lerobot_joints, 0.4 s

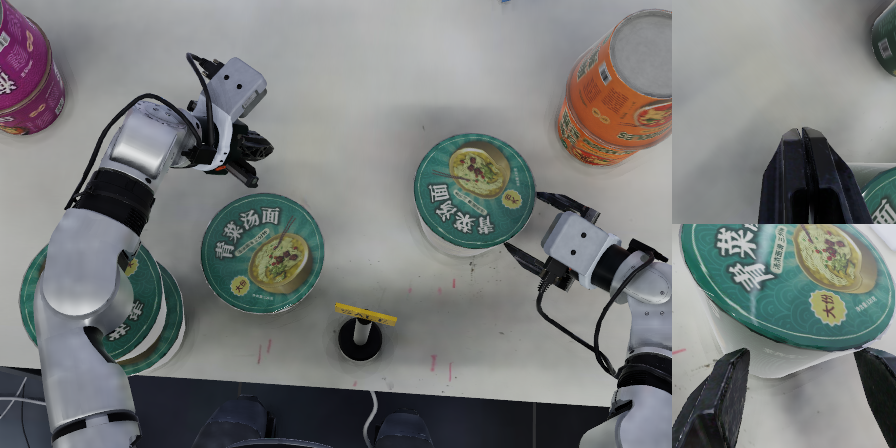R joints -36 -54 37 54 37 -33 59, 341 -215 89, 52 70 -48, 85 -42 31, 59. L joints -84 37 -73 54 -69 48 -42, 398 89 111, 27 -54 -79, -59 -75 31, 0. Camera 73 -21 993, 26 2 -96, 9 -100 0
{"right_j1.pos": -35.6, "right_j2.pos": -53.8, "right_j3.pos": 37.3, "right_j4.pos": 54.4, "right_j5.pos": 36.7, "right_j6.pos": -33.4, "right_j7.pos": 58.8, "right_grip.pos": 74, "left_j1.pos": -84.0, "left_j2.pos": 36.6, "left_j3.pos": -73.5, "left_j4.pos": 54.2, "left_j5.pos": -69.5, "left_j6.pos": 48.3, "left_j7.pos": -42.1, "left_grip.pos": 0}

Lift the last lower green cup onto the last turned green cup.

{"right_j1.pos": -47.9, "right_j2.pos": -46.2, "right_j3.pos": 44.2, "right_j4.pos": 52.8, "right_j5.pos": 28.4, "right_j6.pos": -23.4, "right_j7.pos": 56.0, "right_grip.pos": 73, "left_j1.pos": -84.7, "left_j2.pos": 35.5, "left_j3.pos": -75.8, "left_j4.pos": 54.2, "left_j5.pos": -65.9, "left_j6.pos": 45.6, "left_j7.pos": -42.2, "left_grip.pos": 0}
